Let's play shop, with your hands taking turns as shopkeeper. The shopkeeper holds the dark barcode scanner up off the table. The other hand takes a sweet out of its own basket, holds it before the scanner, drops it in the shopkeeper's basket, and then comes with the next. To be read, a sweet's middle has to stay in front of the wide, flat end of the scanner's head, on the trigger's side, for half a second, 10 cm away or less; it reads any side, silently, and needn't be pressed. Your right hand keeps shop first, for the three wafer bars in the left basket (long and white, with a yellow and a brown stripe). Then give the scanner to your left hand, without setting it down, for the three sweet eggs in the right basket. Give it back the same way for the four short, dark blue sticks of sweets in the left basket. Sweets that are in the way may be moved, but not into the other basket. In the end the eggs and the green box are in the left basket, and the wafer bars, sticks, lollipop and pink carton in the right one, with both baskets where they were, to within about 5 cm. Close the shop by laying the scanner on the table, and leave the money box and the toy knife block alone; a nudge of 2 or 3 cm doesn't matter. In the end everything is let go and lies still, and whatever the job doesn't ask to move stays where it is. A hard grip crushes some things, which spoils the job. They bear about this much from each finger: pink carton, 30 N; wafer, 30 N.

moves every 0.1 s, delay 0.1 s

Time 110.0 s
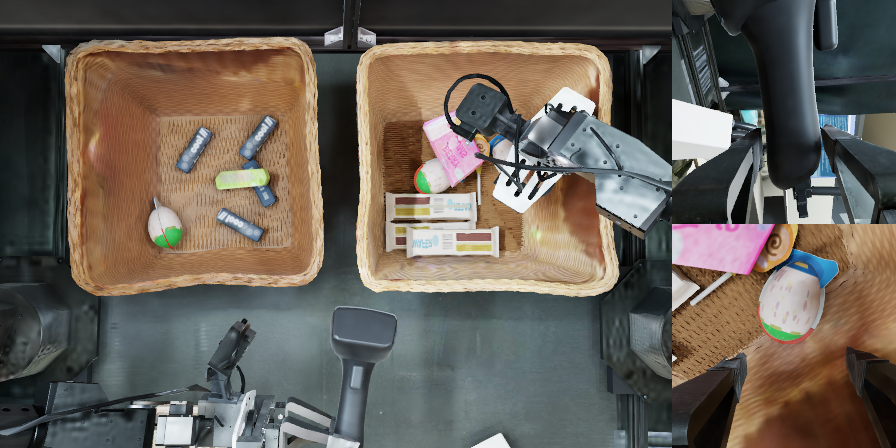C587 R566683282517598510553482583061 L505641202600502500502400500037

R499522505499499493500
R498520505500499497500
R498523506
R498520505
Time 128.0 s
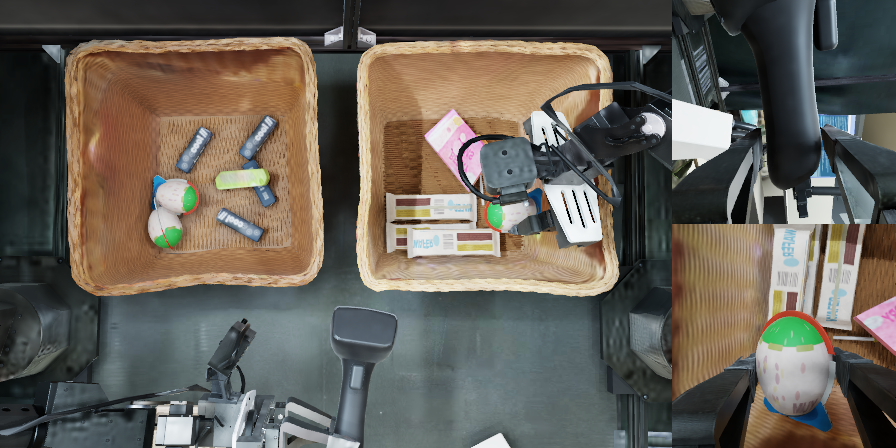C587 R552662261465589470491528596044 L505641202600502500502400500037

R464459480493513504490
R455456481494512504490
R450455481494511505490
R449455481495512505490
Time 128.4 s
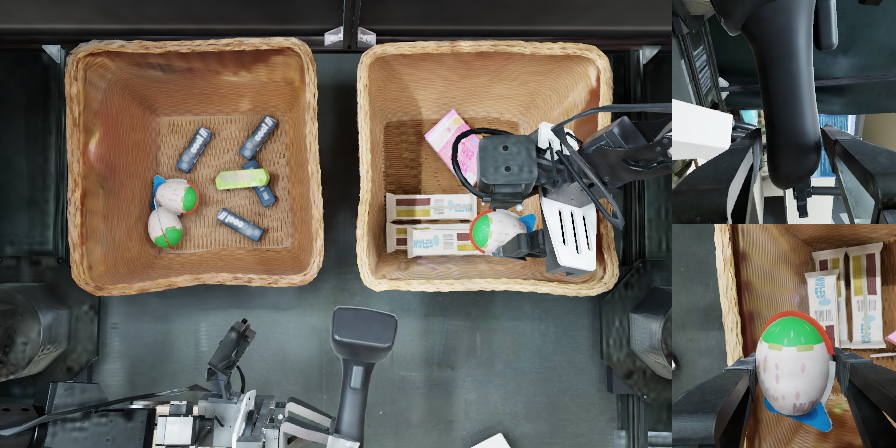C587 R541649255458586471506535593044 L505641202600502500502400500037

R449455482495512505490
R449456483495512504490
R449457484495512504490
R449458483495512504490
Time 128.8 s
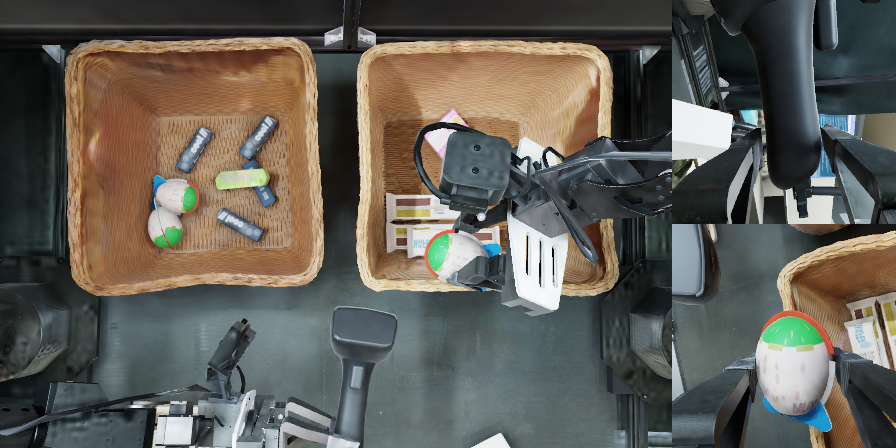C587 R524630248448581474523543587044 L505641202600502500502400500037

R454462485496511504490
R458467487497509504490
R468478491498506503490
R476485494499504502490
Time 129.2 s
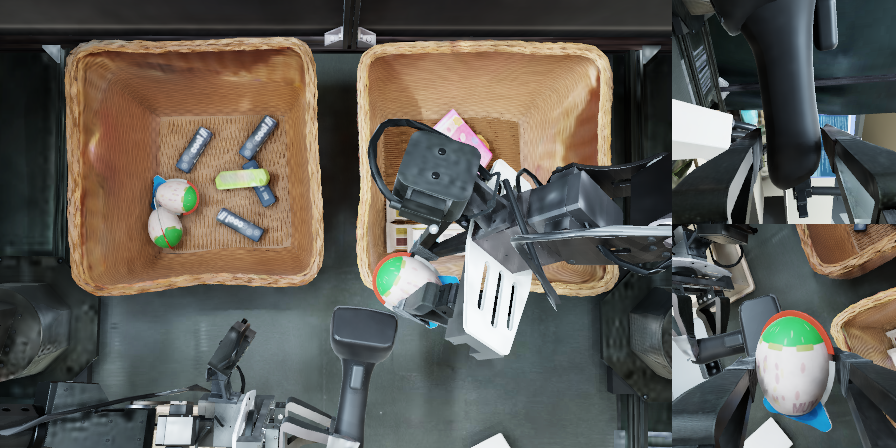C587 R512619243442578477532549581044 L505641202600502500502400500037

R485493498
R489498499
R492502500
R493503499
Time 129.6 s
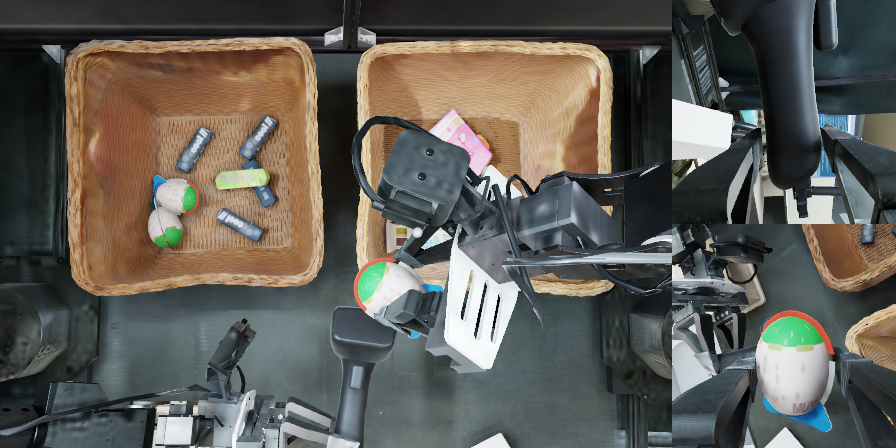C587 R509615242440577478534550580044 L505641202600502500502400500037

R493502499
R493503499
R495502499
R497501500
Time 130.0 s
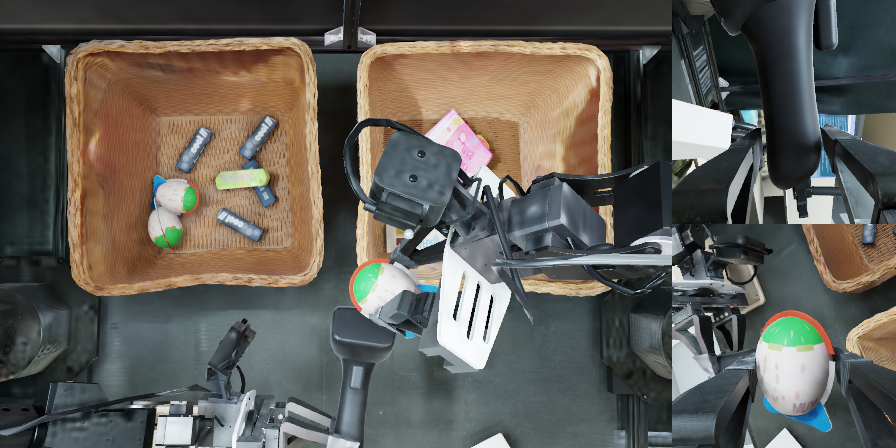C587 R508616242440577478534550580044 L505641202600502500502400500037

hold
hold
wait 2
R487502504499503500490
R474504508498506500490
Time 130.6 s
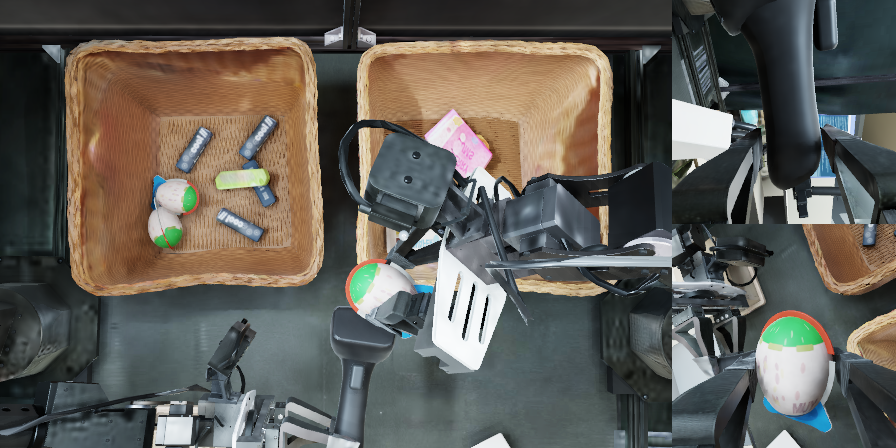C587 R507616242440577478534550580044 L505641202600502500502400500037

R465508510496508499490
R462510510496508500490
R464510510497508500490
R466513510497509500490
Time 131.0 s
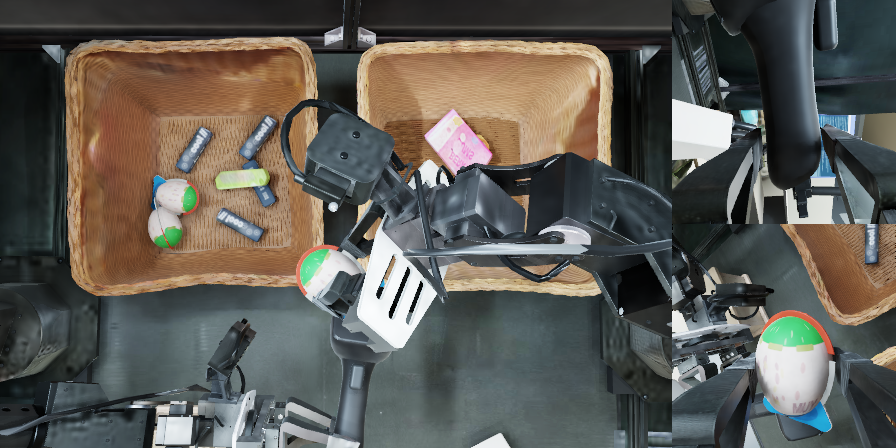C587 R493620246439577481543553573044 L505641202600502500502400500037

R466516510497509500490
R466519510496509500490
R478512507498506500490
R479513507498506500490
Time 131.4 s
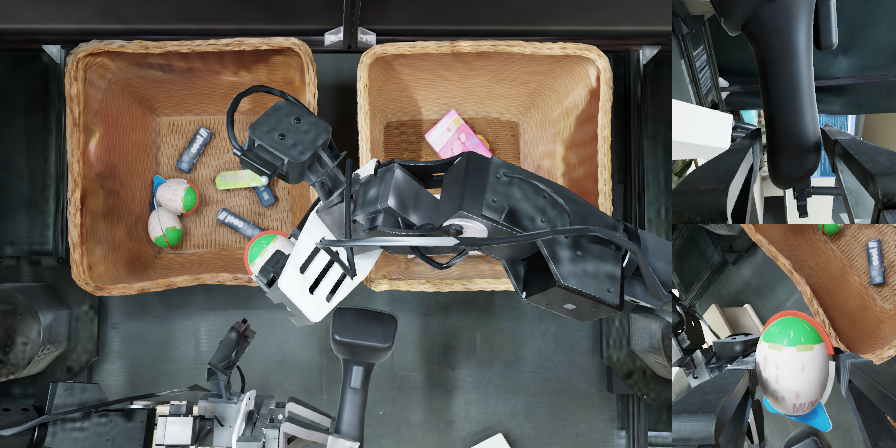C587 R483626249438577483551555566044 L505641202600502500502400500037

R476516507497507501490
R471521509497509501490
R479514506498506501490
R479514506498506500490
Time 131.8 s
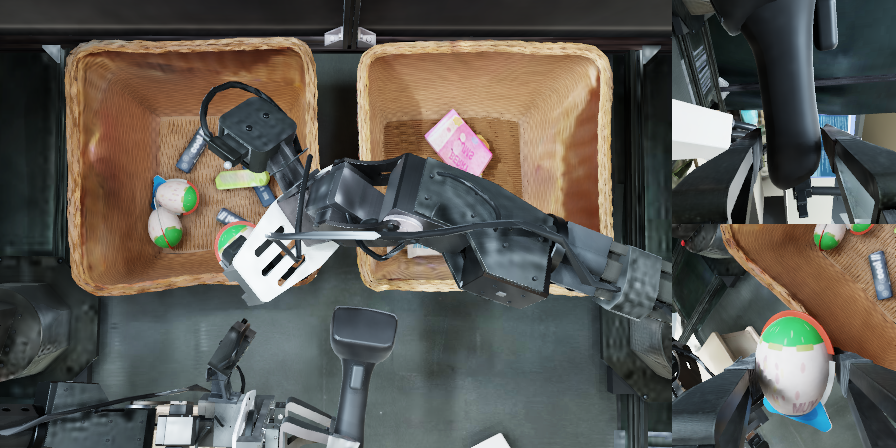C587 R474634251437576486557558559044 L505641202600502500502400500037

R475516508498507501490
R471521510497509501490
R480514506498506501490
R483515506498506500490
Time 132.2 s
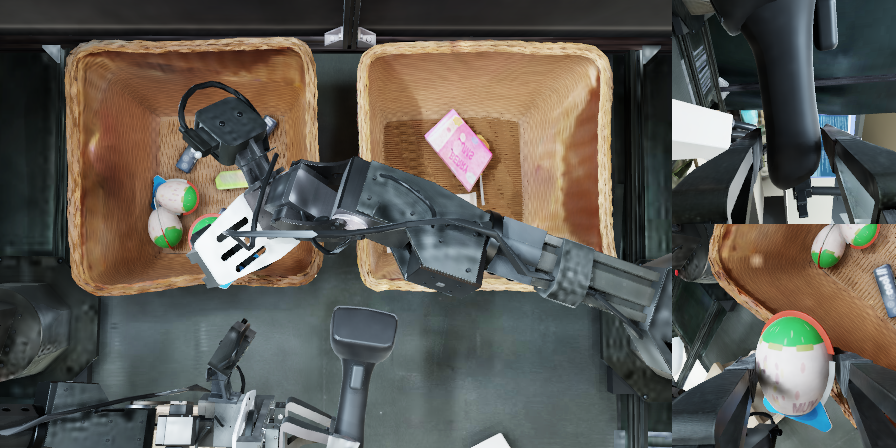C587 R465642253437576489562559551044 L505641202600502500502400500037

R481518507498508501490
R478526508497509501490
R485515506498506501490
R488517504499506501490
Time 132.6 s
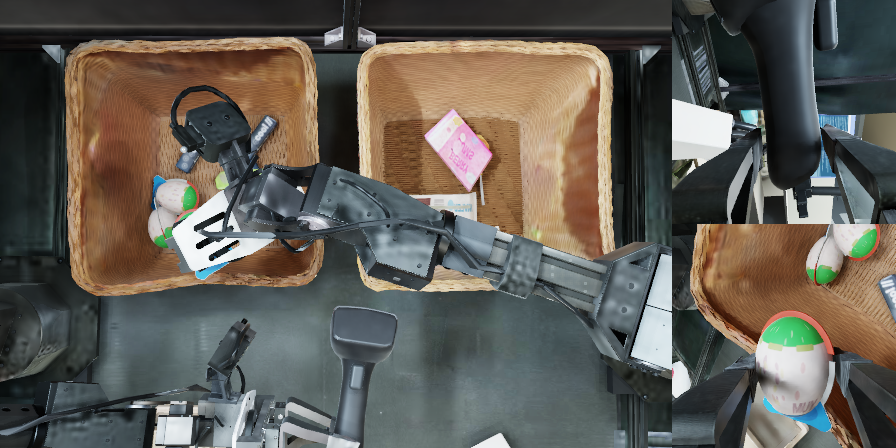C587 R458651255436577491567561542044 L505641202600502500502400500037

R489521505498507501490
R487530505497508500490
R492522503498506500490
R494524504498506500490
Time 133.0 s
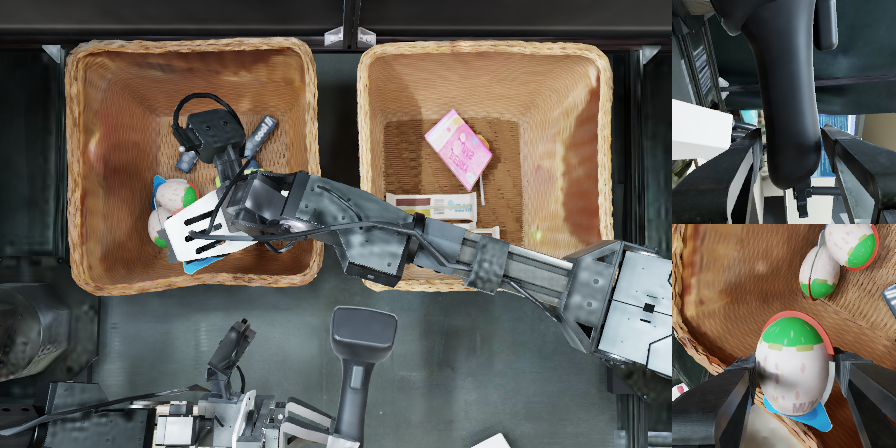C587 R454661256436576494571562534044 L505641202600502500502400500037

R493526503498507500490
R493536504497508499490
R496525502499505500490
R496525502499505500490
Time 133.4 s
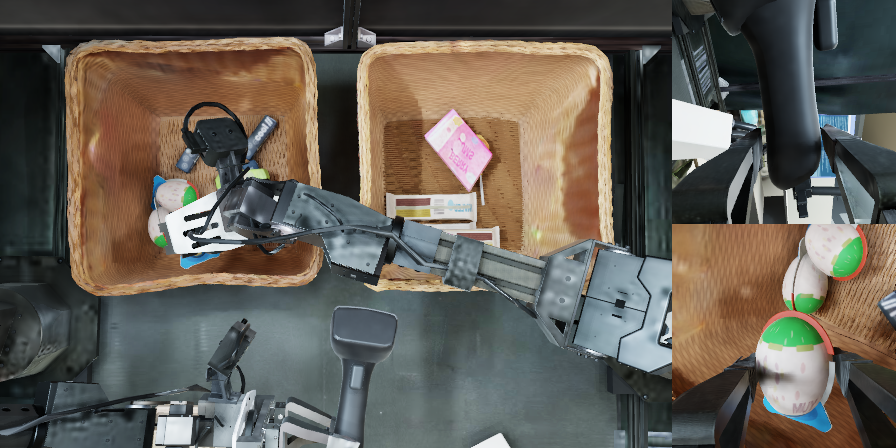C587 R450673257436577497574563525044 L505641202600502500502400500037

R495528502498505500490
R498523502499504500490
R500516502
R500509501500501500490
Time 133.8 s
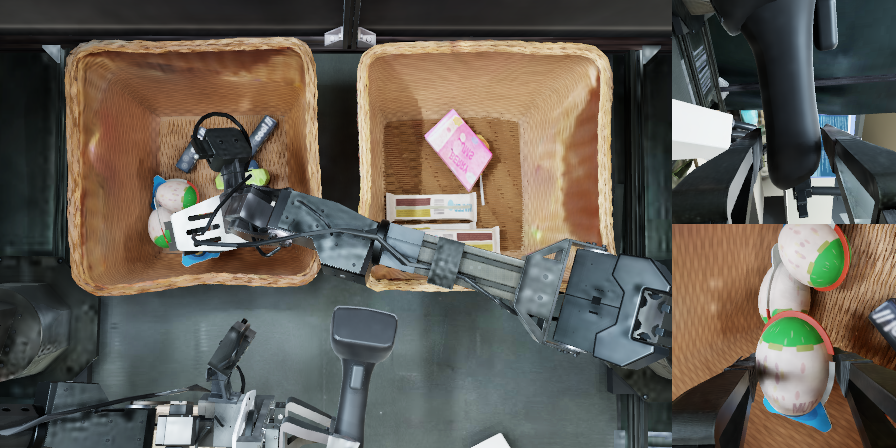C587 R449682258436576499575563520044 L505641202600502500502400500037

R501503501500501500519
R502497502501501500519
R504480502501501501516
R506468501501501502500
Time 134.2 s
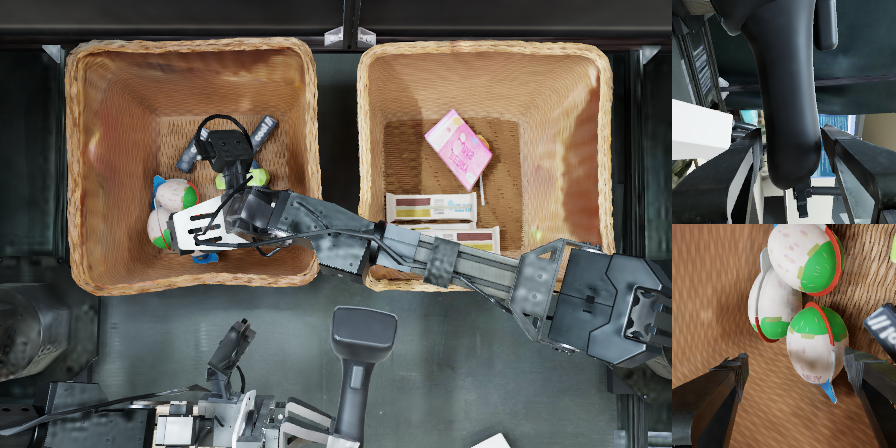C587 R449685258436577499575563518060 L505641202600502500502400500037

R512448503501503506500
R516431506502506510500
R521421509503508514500
R526421510503509515500
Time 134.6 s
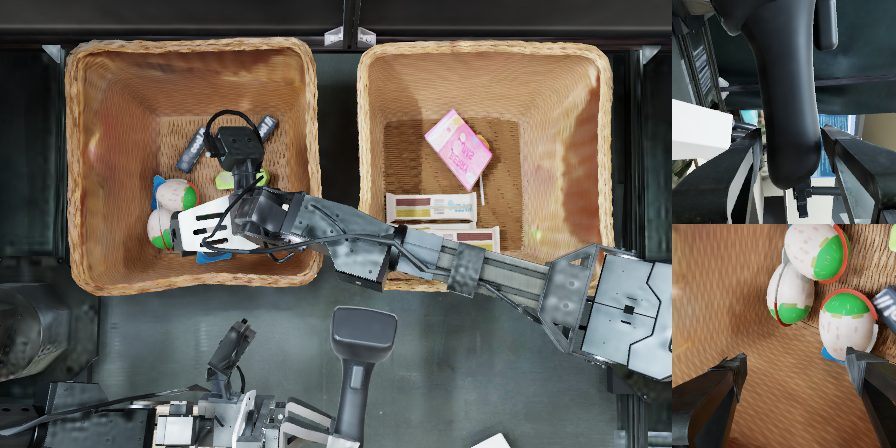C587 R452673258432574502573567515061 L505641202600502500502400500037

R529422511503509517500
R531424514504510518500
R534430513504510518500
R537434510504509518500
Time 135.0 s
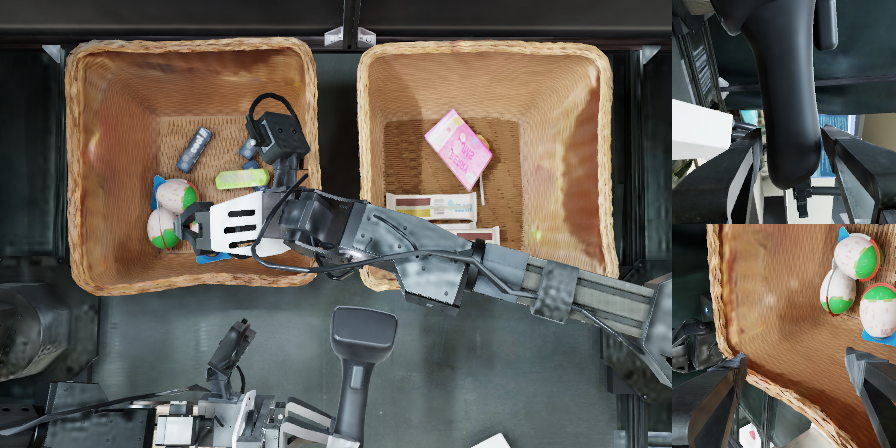C587 R460650260420560511560579509061 L505641202600502500502400500037

R527456507503506512500
R516474507502503506500
R508490506
R507492506
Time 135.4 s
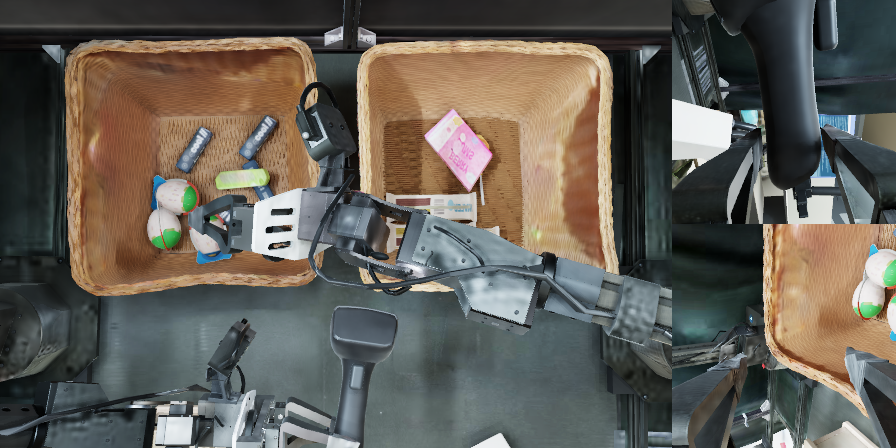C587 R466638261415549517551586507061 L505641202600502500502400500037

R507492505
R507493505
R505493505
R503495502
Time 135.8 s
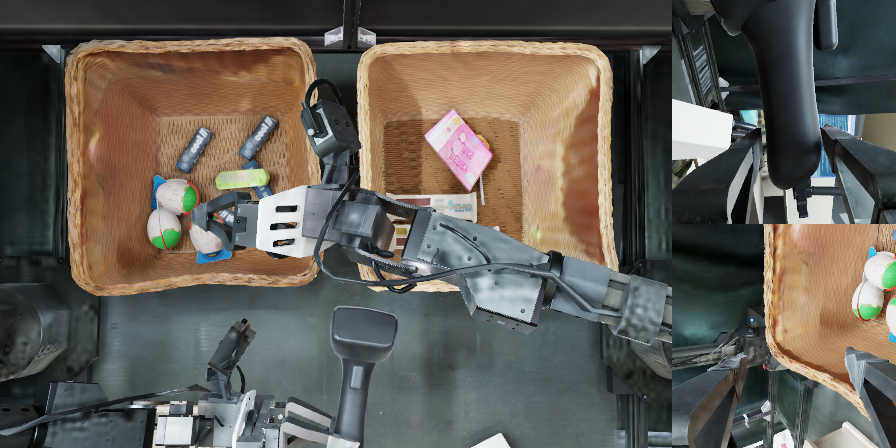C587 R467637262414549517550586507061 L505641202600502500502400500037

R501498501
hold
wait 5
R513493497500502504500
R526487494500504507500
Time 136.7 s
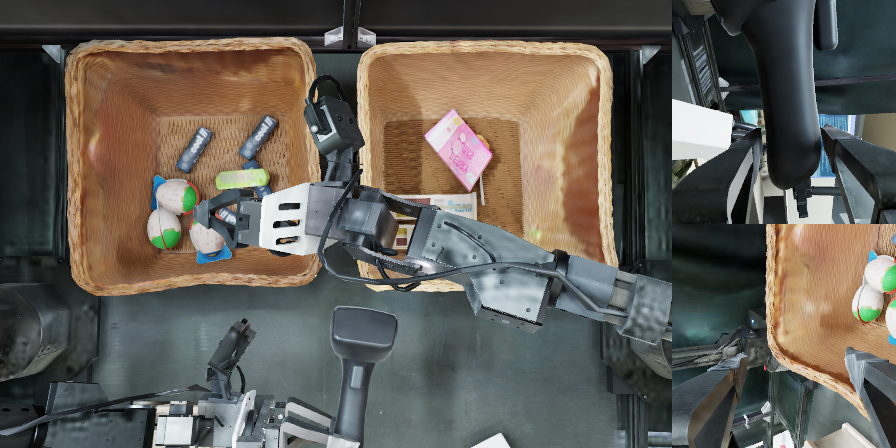C587 R468637262414548518550586508061 L505641202600502500502400500037

R529484493500504508500
R531491489499503506500
R534498486498503505500
R537501484498503505500
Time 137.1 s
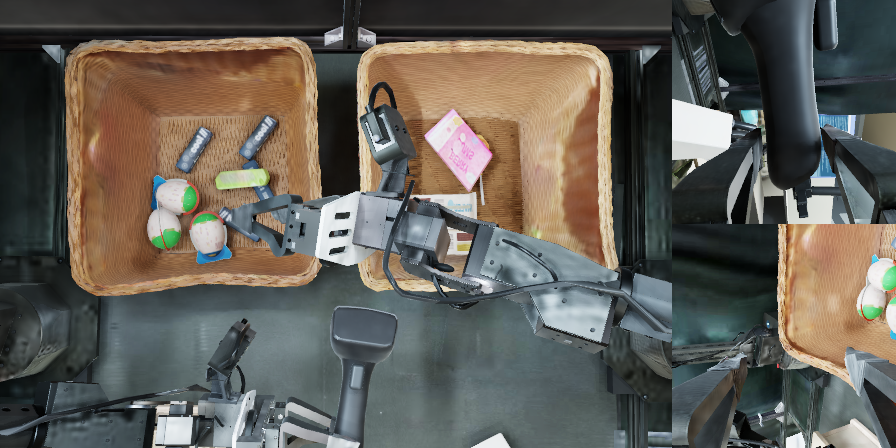C587 R479631261412541523543590506061 L505641202600502500502400500037

R524503486499502503500
R523505485499501503500
R528506483499501504500
R535505480499501505500
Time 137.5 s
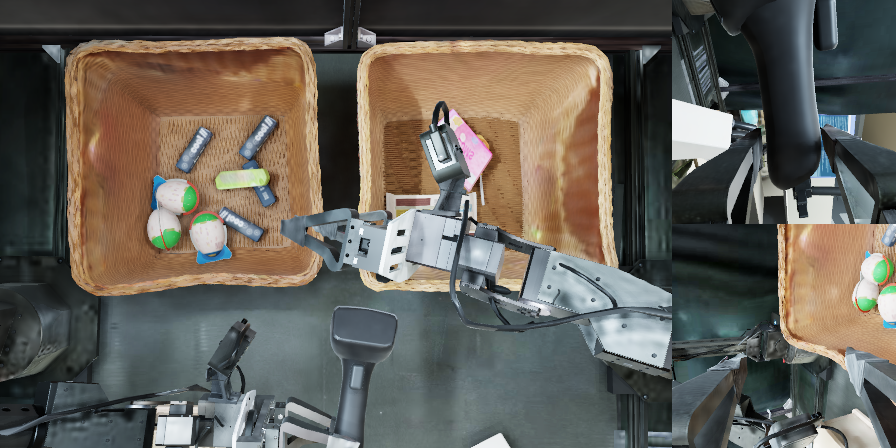C587 R490630258410536525538592503061 L505641202600502500502400500037

R523506485499500503500
R524507485499500504500
R529509484499501505500
R534507481499501506500
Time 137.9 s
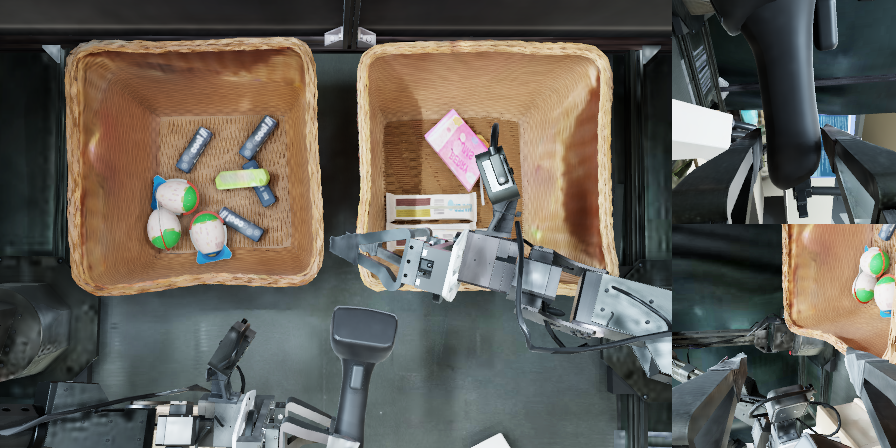C587 R503629253408529527531595503061 L505641202600502500502400500037

R523508485499500503500
R523509487499500504500
R528511485499500505500
R534509482500499506500
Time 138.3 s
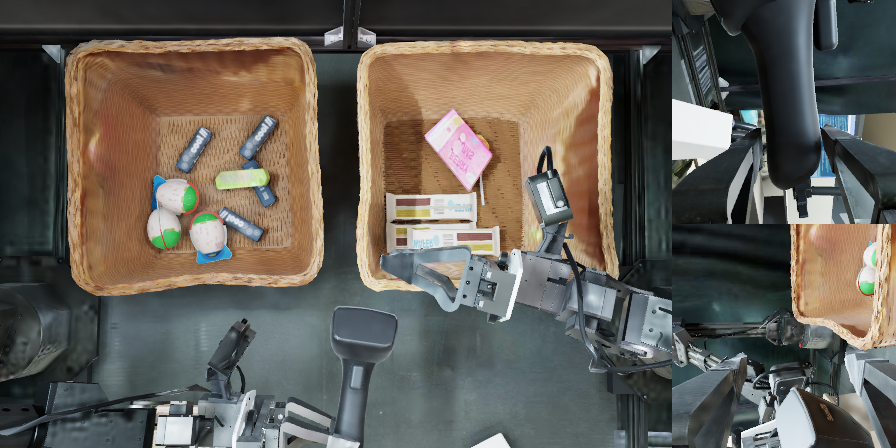C587 R512629250407522528524597502061 L505641202600502500502400500037

R522510486499499503500
R522511485499499504500
R527513483499498506500
R531512481499498507500
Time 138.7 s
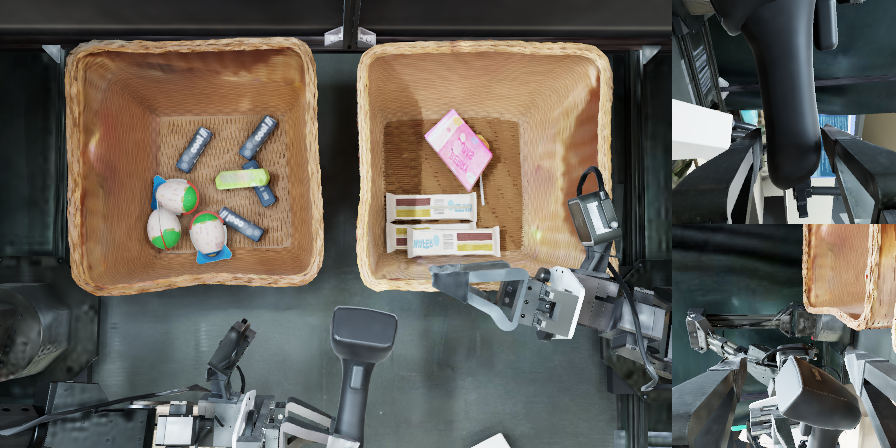C587 R523628245405514528515599502061 L505641202600502500502400500037

R525514473499495507500
R518517465498492506500
R502521460498490503500
R490523459497489500500
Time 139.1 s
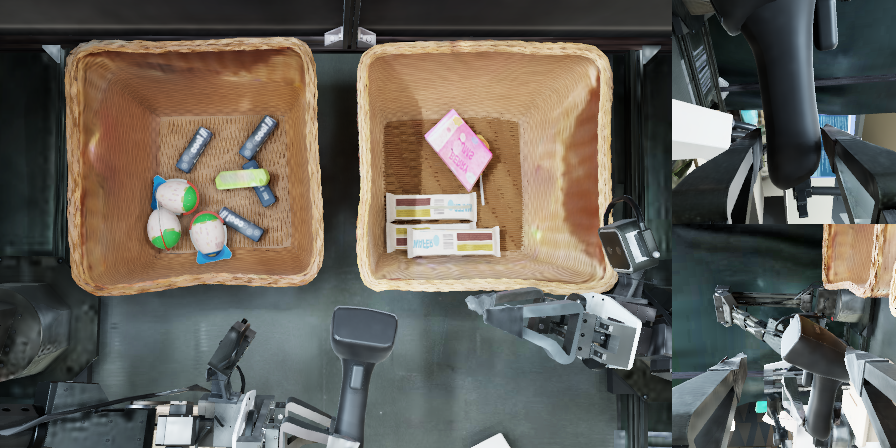C587 R532628236403502523503600502061 L505641202600502500502400500037

R484523463498490499500
R480524464498490498500
R478524465499491497500
R477522467499491497500
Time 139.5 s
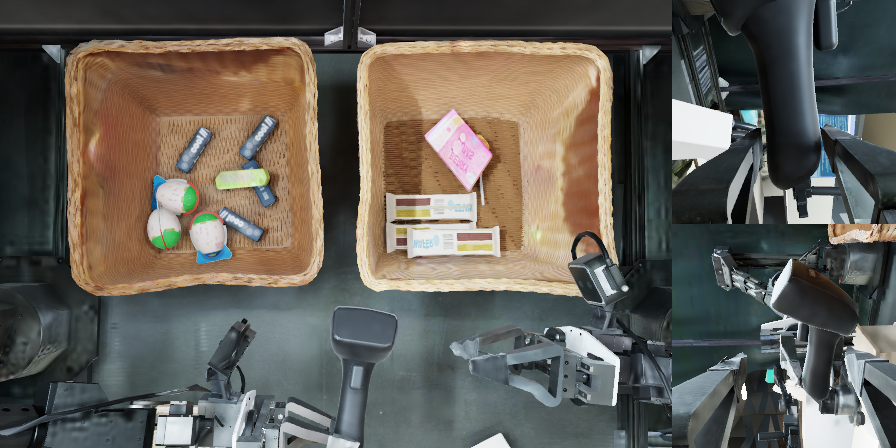C587 R528633224401500512500600500061 L505641202600502500502400500037

R481516474499493498500
R482514479500495498500
R483513482500496498500
R484512482499496498500
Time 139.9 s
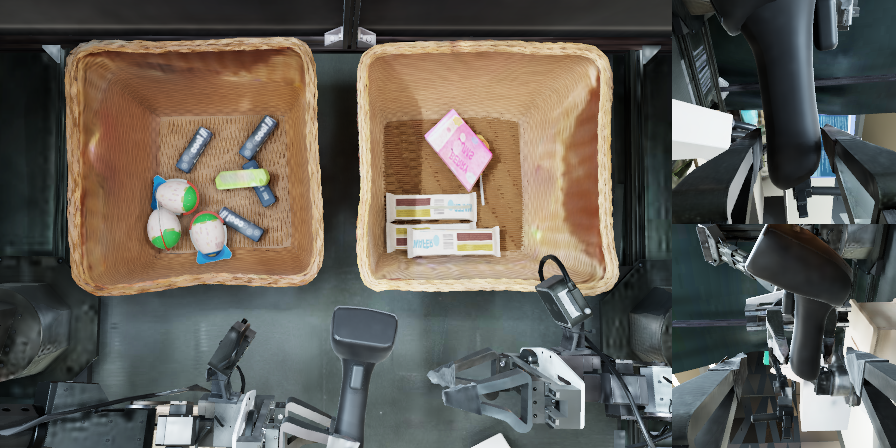C587 R523636216400500505500600500061 L505641202600502500502400500037

R486512485499496498500
R488511487499497498500
R489511488500497498500
R489511489500497498500
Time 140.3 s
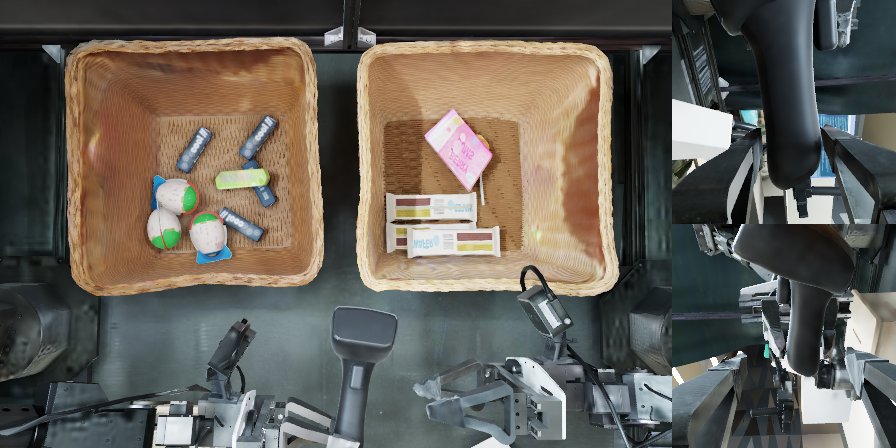C587 R519637213400500502500600499061 L505641202600502500502400500037

R489510491500498498500
R489511492500498497500
R491510492
R493510493
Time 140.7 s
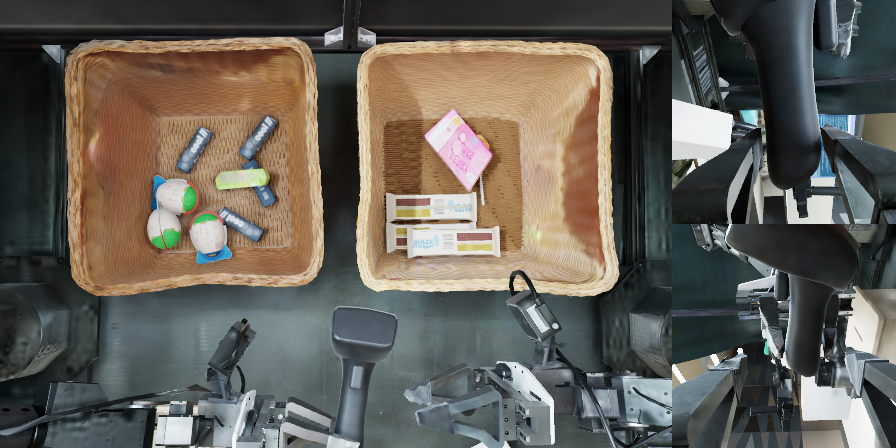C587 R517637212400500501500600499061 L505641202600502500502400500037

R495510494
R496510494
R496510495
R496510494
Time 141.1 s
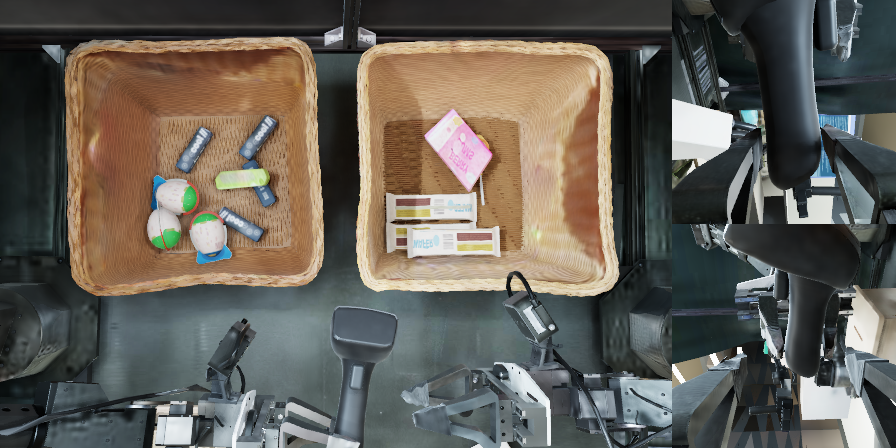C587 R516638211400500500500600499061 L505641202600502500502400500037

R497507496
R499505498
R499501499
hold
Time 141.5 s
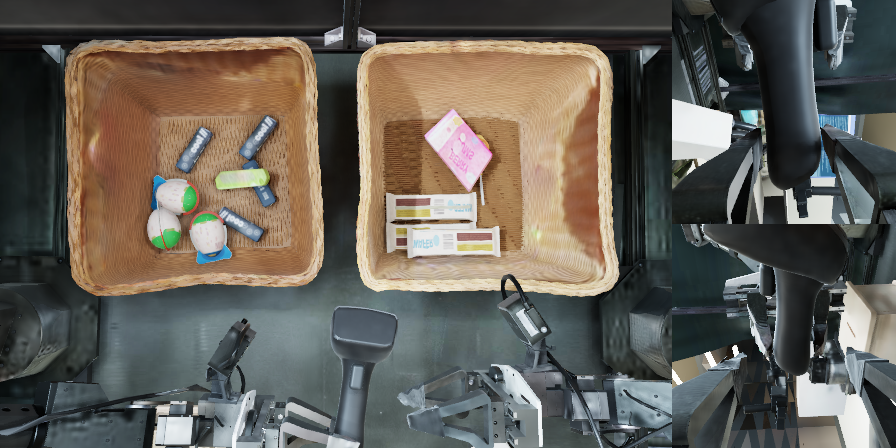C587 R515639210400502500502600499061 L505641202600502500502400500037

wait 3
R491501499
R481501500
R474501501
R474500503
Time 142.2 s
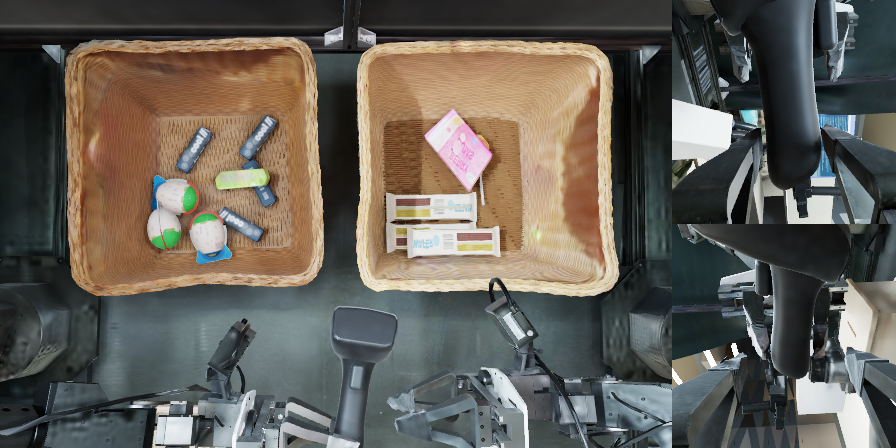C587 R511640209400502498502600499061 L505641202600502500502400500037

R477500505
R486499505
R489500505
R488498505
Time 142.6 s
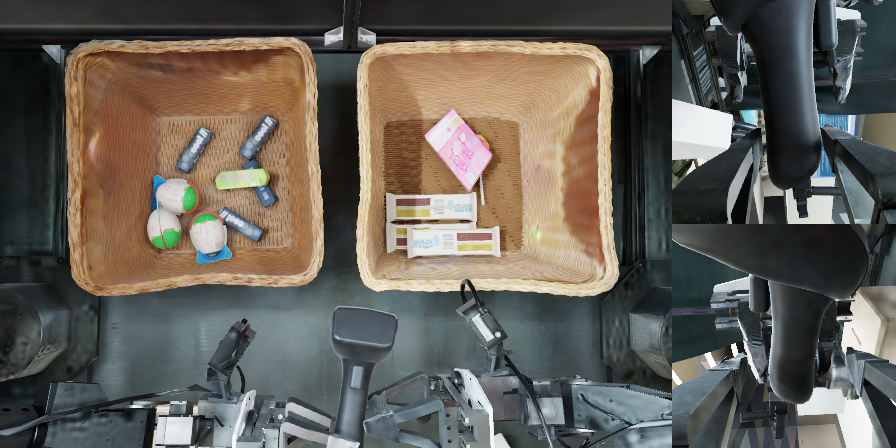C587 R504640208400502498502600499061 L505641202600502500502400500037

R489498505
R490499506
R491499505
R493498505
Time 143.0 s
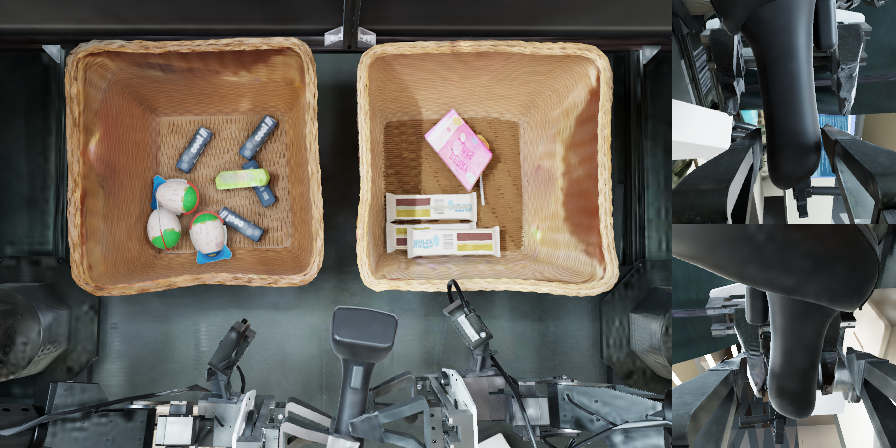C587 R501641208400502498502600499061 L505641202600502500502400500037

R494498505
R493497506
R494498506
R497498506
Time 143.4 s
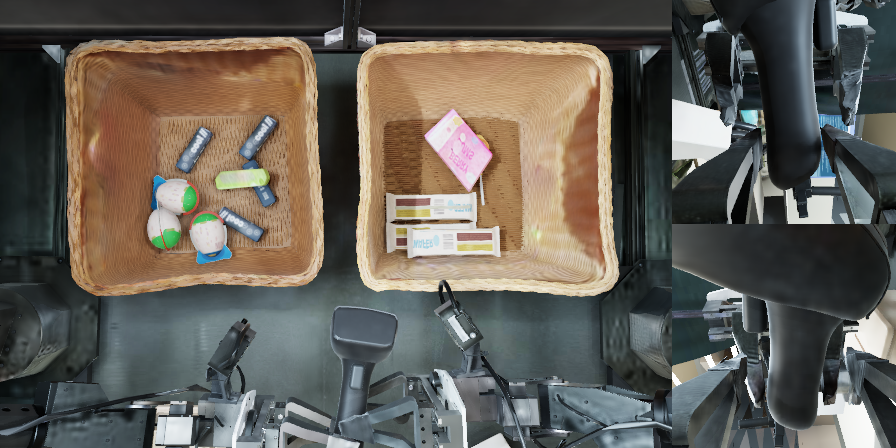C587 R499641208400502498502600499061 L505641202600502500502400500037

R499498505
R500498505
R500498505
R500497506
R500498504
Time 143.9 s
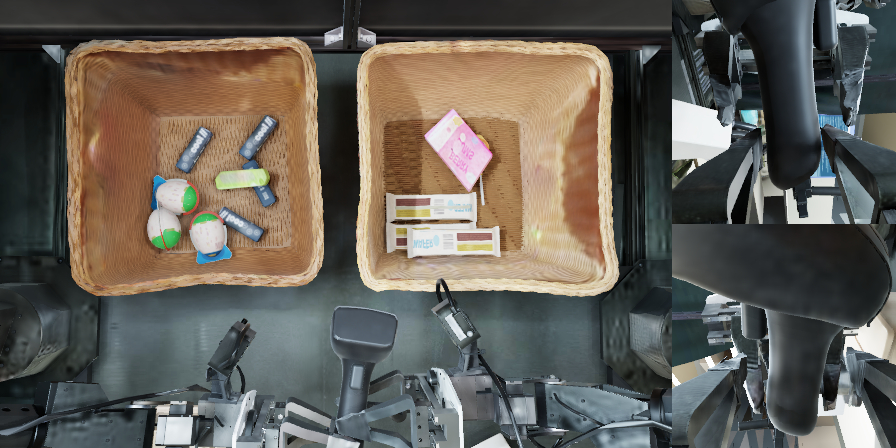C587 R498641209400502498503600499061 L505641202600502500502400500037

R500497502500501501460
R500498501500500501460
R500498500500500501460
R500498500500500501463
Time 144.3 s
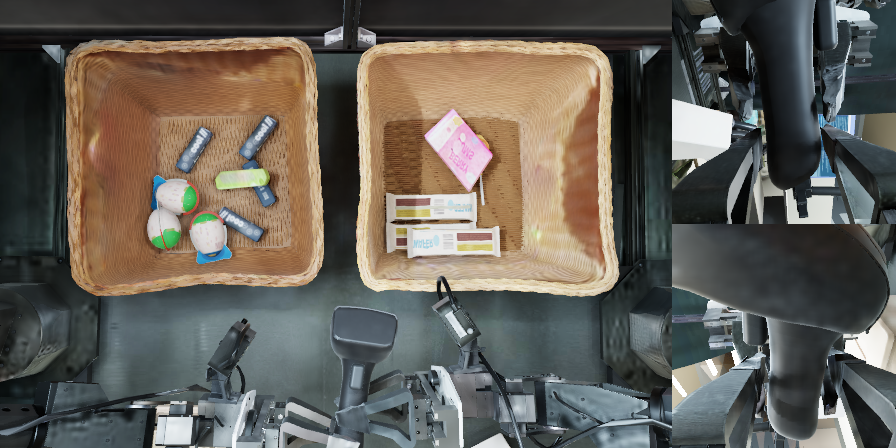C587 R498641209400502499502600499038 L505641202600502500502400500037

R500499500500500500464
R500499501500500500463
hold
hold
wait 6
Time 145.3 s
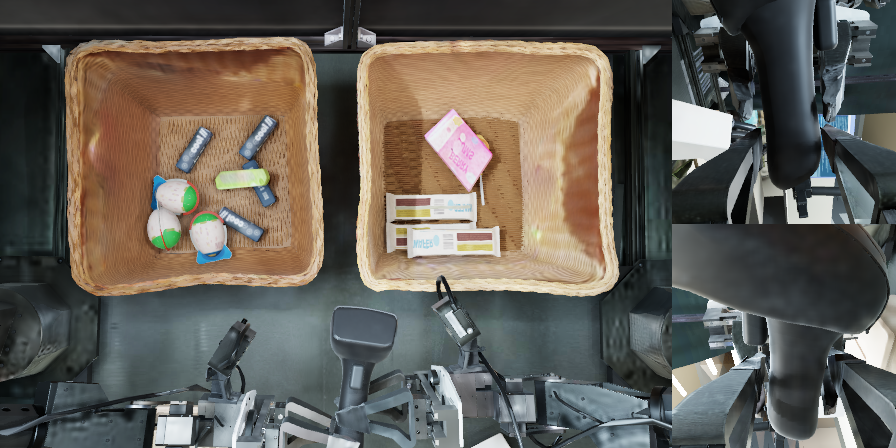C587 R498641210400502499502600499038 L505641202600502500502400500037

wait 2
L500500499500500500527
L500500500500500500527
L500500500500500500523
L500499500500500500505
hold
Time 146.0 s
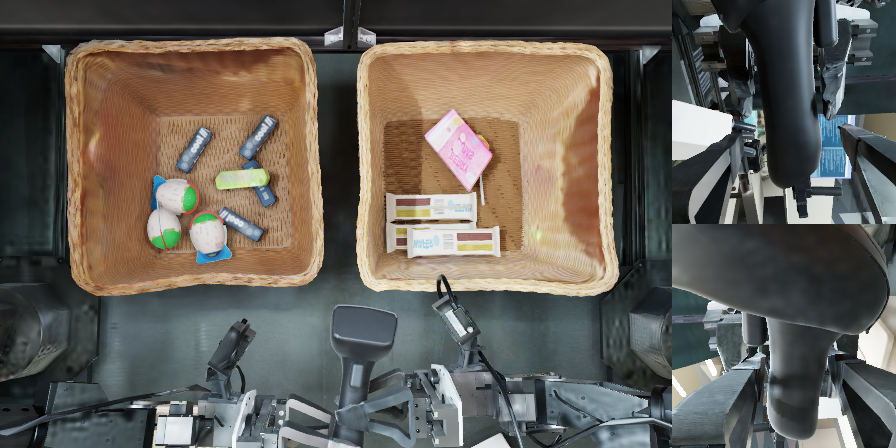C587 R498641210400503499503600499038 L505640202600502500502400500062

hold
R500500498
L487499501
L475499502
L465500508503499501500
L462501513505499502500
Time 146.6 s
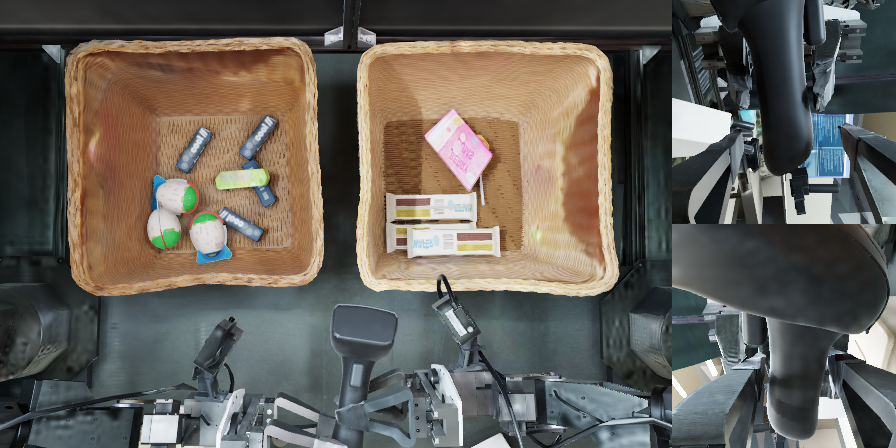C587 R498640210400503499503600499038 L500639203600502500502400499062

L470502514504499502500
L475502521505498503500
L478502529508497505500
L479501536509495505500
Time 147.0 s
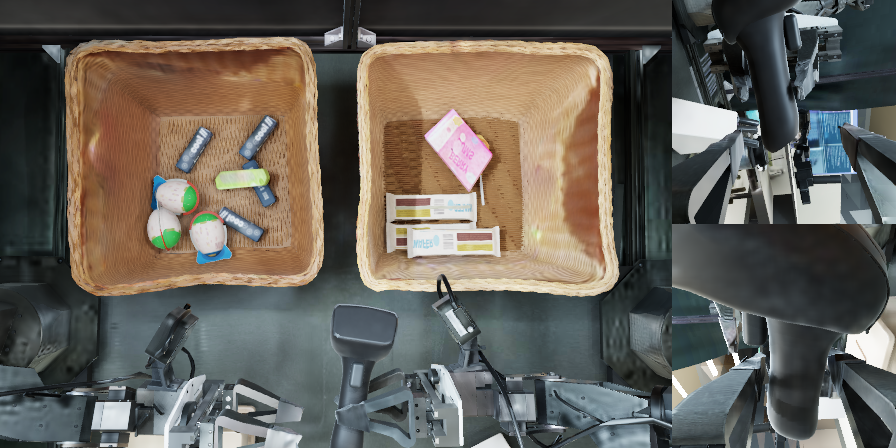C587 R498640210400502499502600499038 L490637208600502501503400493062

L480502537510495506495
L482502537511495506495
L482502539512494507500
L483502540513493508500
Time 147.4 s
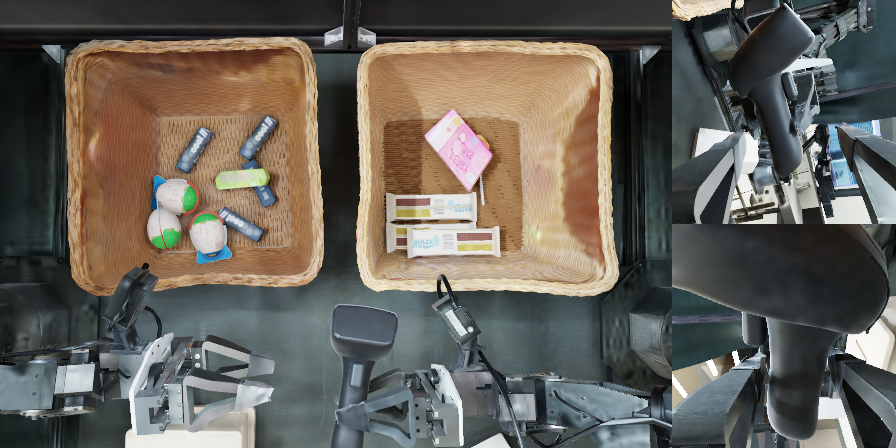C587 R498640210400502499502600499038 L483635221599506508508402481058

L483502539513493508500
L485503536511493508500
L486504537511493509495
L486504538512492510495
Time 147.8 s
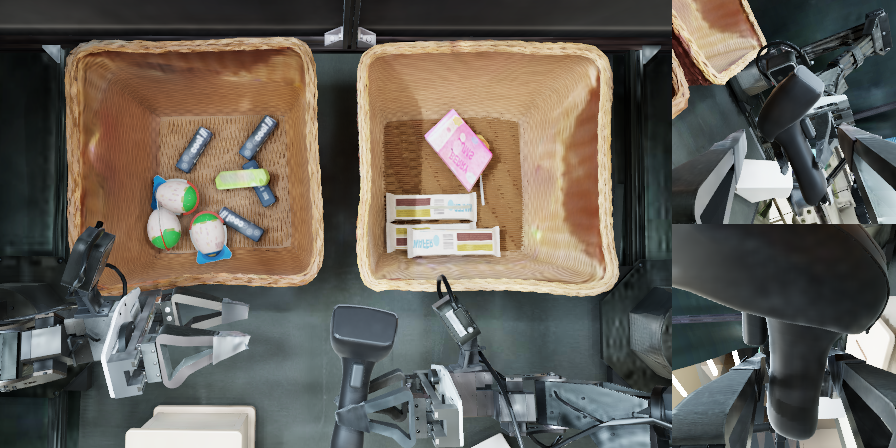C587 R498640210400502499502600499038 L477633235598512518517407467057

L490503531510493509500
L493506531509494511500
L494510532509494514500
L496516537509494517500
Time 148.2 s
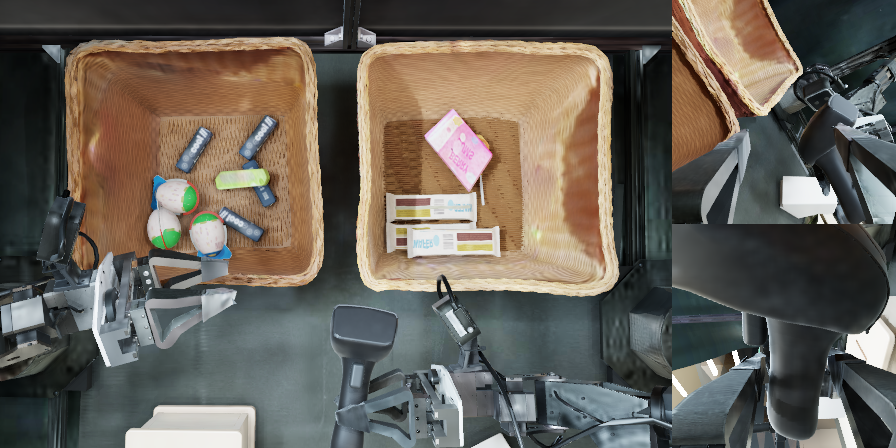C587 R498640210400502499502600499038 L473634246594520528531415457054

L499521536508494519500
L502526534507496521495
L502528534506496523495
L502528534506497523500
